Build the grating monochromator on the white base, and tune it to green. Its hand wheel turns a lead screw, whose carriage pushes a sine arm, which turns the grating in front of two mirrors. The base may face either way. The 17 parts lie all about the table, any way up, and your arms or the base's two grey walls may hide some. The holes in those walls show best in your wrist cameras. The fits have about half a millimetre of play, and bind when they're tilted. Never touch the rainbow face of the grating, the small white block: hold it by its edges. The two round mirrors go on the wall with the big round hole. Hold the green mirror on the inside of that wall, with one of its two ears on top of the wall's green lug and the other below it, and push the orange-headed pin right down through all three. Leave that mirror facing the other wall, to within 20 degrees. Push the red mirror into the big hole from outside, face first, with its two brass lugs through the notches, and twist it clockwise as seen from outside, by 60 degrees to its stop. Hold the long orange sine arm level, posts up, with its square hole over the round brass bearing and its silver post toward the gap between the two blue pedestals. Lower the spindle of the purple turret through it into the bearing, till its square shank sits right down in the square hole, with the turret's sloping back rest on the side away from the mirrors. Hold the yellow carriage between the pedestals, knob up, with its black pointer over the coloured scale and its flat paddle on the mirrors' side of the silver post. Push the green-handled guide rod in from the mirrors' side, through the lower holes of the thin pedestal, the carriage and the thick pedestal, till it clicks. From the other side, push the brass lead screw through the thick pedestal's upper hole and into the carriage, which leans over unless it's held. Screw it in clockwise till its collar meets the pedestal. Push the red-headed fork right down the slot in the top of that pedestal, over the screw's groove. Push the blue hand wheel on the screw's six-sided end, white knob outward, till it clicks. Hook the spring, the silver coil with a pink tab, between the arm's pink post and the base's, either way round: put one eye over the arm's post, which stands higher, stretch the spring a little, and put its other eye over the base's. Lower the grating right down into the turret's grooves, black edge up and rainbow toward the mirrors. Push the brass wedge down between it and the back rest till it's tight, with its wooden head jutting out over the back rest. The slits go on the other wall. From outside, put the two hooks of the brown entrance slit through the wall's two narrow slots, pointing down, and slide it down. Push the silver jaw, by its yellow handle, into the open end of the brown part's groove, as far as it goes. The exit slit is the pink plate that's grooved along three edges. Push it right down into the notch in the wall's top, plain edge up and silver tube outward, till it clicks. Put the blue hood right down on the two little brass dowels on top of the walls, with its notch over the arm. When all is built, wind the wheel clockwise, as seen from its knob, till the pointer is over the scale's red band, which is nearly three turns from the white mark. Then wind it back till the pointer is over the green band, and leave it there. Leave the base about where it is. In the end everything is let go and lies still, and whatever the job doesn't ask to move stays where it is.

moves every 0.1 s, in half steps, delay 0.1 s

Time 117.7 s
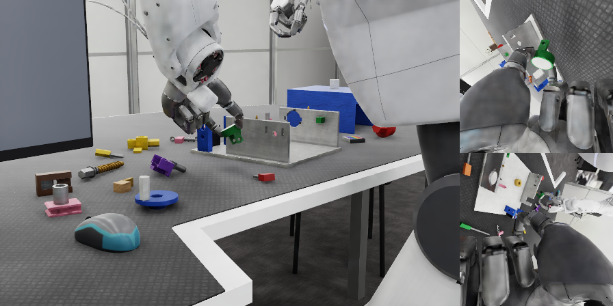C511 R535490600507575434573451452000e629435593 L500537514559578521428539558037e478438430

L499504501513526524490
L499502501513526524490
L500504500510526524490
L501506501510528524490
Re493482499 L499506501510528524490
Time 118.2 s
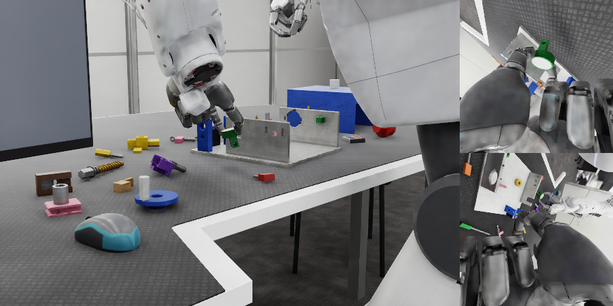C511 R535489600507575434572451452000e629434593 L500539514545588517439516578037e477437433

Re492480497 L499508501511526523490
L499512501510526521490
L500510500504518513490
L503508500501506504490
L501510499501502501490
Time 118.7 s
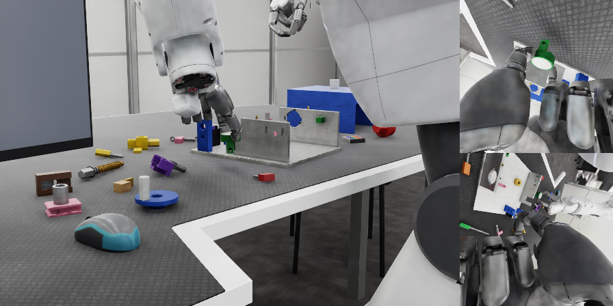C511 R535489600507575434573451452000e628432593 L499541514533593516455501589037e477436438

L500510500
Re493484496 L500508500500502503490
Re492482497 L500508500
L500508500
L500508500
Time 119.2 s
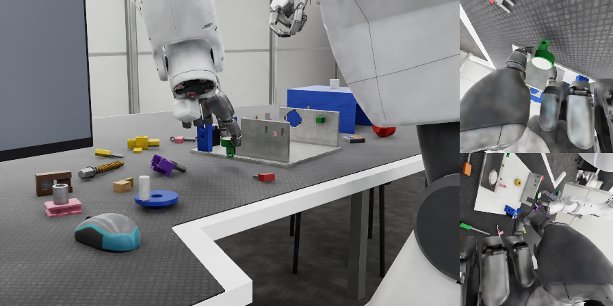C511 R535489600507575434573451452000e627430593 L499544514531594516456500590037e477437439

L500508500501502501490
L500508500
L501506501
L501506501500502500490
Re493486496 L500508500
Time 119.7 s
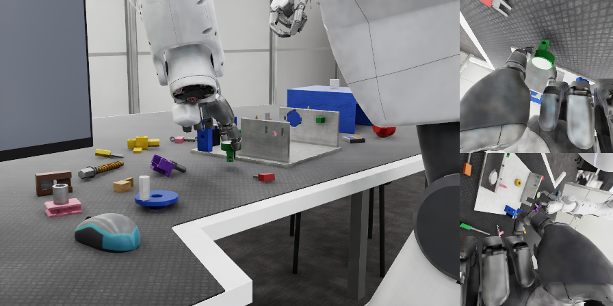C511 R535489600507575434572451452000e627430592 L499546514531594516457499590037e476438440

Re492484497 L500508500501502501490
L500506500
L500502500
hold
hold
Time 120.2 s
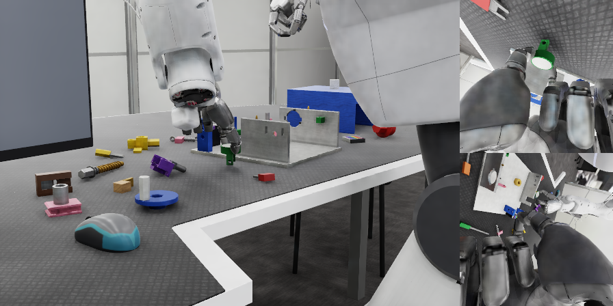C511 R535490600507575434572451452000e626428592 L499547514531594516458498591037e476439441

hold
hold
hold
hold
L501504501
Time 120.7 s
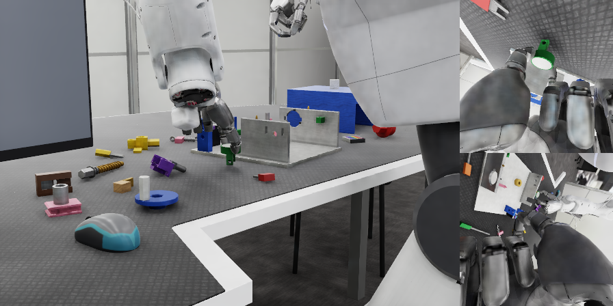C511 R535489600507575434572451452000e626428592 L499547514531594516458498591037e476439441

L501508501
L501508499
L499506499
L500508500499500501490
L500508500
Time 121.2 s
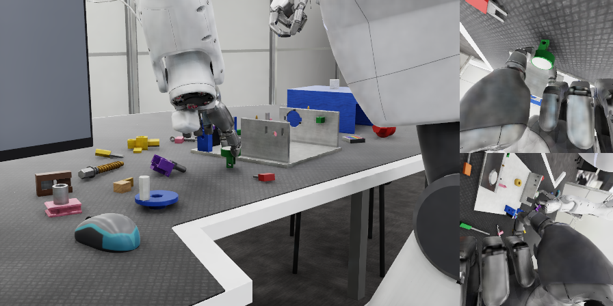C511 R535489600507575434573451452000e626428592 L499549514530594516458498591037e476440442

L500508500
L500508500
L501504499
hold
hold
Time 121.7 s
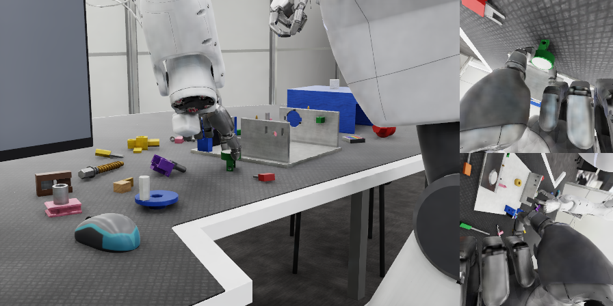C511 R535489600507575434573451452000e627428592 L499550514530594516458498591037e476441443

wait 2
R501512499503508500523
R503524497504516501523
R506526497504516501516
R506526497506516500500
R507528499506518500500
R508528497506518500500
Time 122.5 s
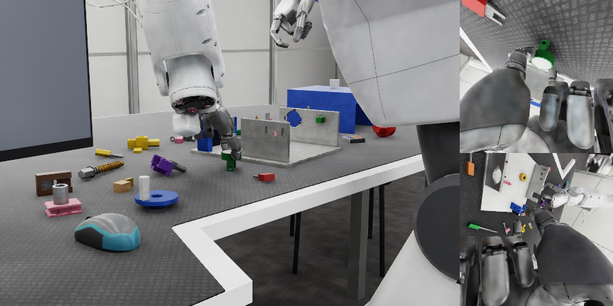C511 R535495600498578437566454441021e632429592 L499550514530594516458498591037e476441443

R506524497506516500500
R506524497504516501500
R506528497504518501500
R508528497504518499500
R507526496504516499500
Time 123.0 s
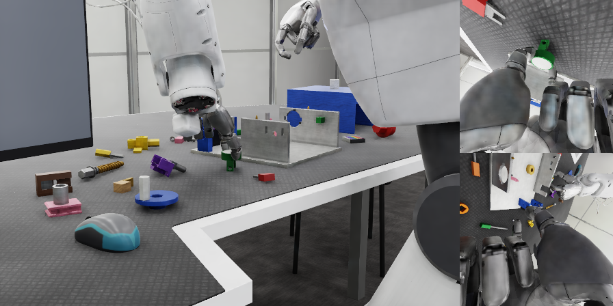C511 R536502599488581442556457429021e638431591 L499550514530594516458498591037e476441443

R506526497506516500500
R506528497506518500500
R507528496504518501500
R507528496504516501500
R507528499506516500500
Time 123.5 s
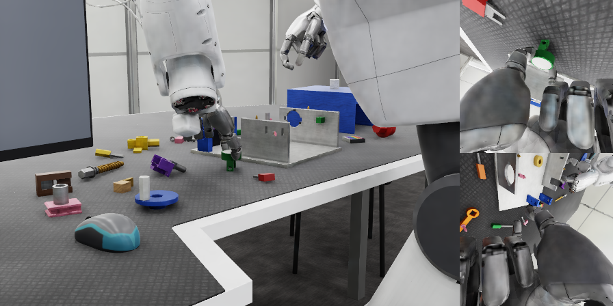C511 R538509598478583448544461419021e641434591 L499550514530594516458498591037e476441443

R507528499506518500500
R507528496506518500500
R507526496504516499500e494492500
R507526496503516500500e490490501
R506526497506516500500
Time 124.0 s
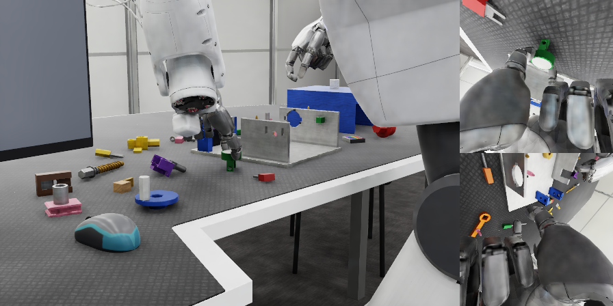C511 R539517598470585456531465411021e642435591 L499550514530594516458498591037e476441443

R507528496506518500500
R506526494506516500500
R506528497506516500500
R506528497506516500500e472486506
R507528496506516500500e463482506
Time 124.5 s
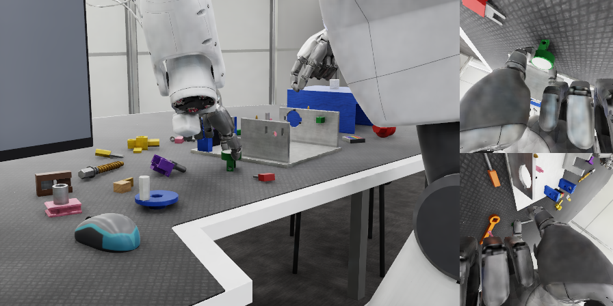C511 R541524598464587466516470406021e639436592 L499550514530594516458498591037e476441443

R504524496504516501500
R506528494503516500500
R506528494506516500500e459494504
R506526494506516500500e450488504
R504524496506514500500
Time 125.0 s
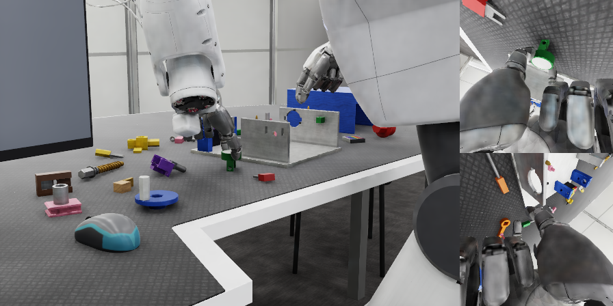C511 R542531597458588476501475403021e631434593 L499550514530594516458498591037e476441443

R504516496503510500500
R503514497501510499500
R503518497503510500500e460494500
R504520496503510500500e456492498
R503514497503510500500
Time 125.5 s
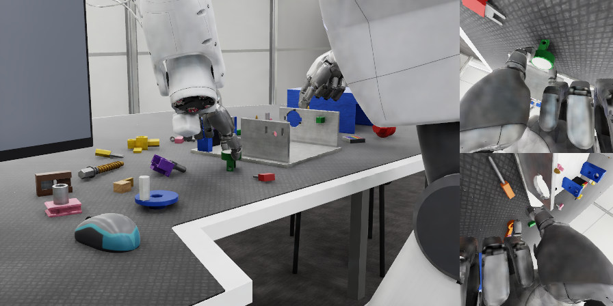C511 R543535596456588484491477403021e623434593 L499550514530594516458498591037e476441443

R503514497503508500500
R503514497503508500500
R503514497503508500500e472500497
R501508499e473492496
R500504500
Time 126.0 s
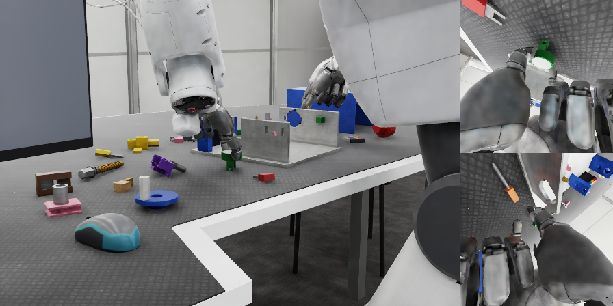C511 R544539596455589489484480403021e616435593 L499550514530594516458498591037e476441443

R501508501500502500500
R501510499
R500508497
R500508500500502500500
R503508500e527530504
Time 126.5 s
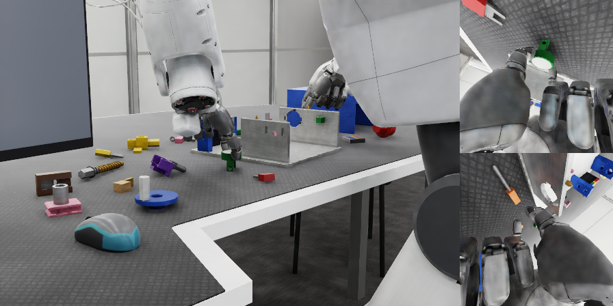C511 R544540596455588490483480403021e615436594 L499550514530594516458498591037e476441443

R503508500501504499500e525530506
R503510500
R503508500
R503508500501502501500
R500508500e516524501
